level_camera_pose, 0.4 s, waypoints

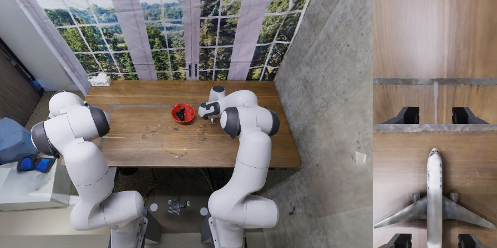R 188 1088 777, 0 100 1, 100 0 1, 45. L -568 986 631, 18 98 -1, 2 1 100, 32. Camera 1125, 1 83 55, 100 -1 0
R547772444500600501600500501045 L358747408518598499502501600032

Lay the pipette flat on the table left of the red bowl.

R548748434500600500600500501057 L369758408518598499501500600033
